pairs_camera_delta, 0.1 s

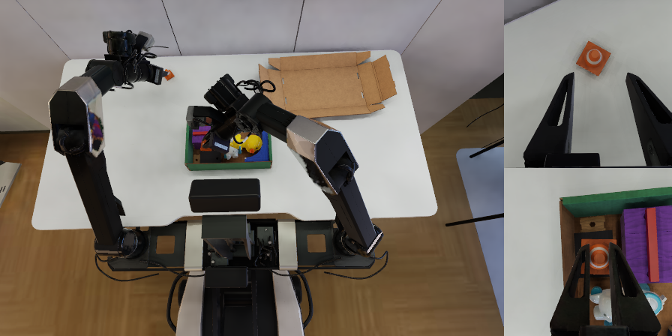R -126 -71 762, -64 30 71, 4 -91 42, 17. L -300 -311 893, 25 -33 91, 92 36 -12, 44. Camera 820, 0 -31 -95

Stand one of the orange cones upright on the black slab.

R: position x=-1 y=+6 z=+5 rotation rx=+3.9 ry=+0.1 rz=-2.6 grip=-17 | L: position x=+0 y=+0 z=+0 grip=+1
